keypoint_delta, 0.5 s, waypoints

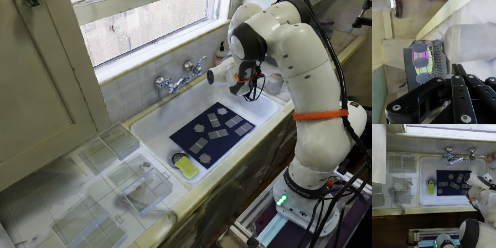R 400 732 1049, 85 28 45, -25 96 -13, 1. Camera 868, 0 73 69, 100 0 0

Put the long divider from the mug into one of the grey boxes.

R364447347477585470469571468
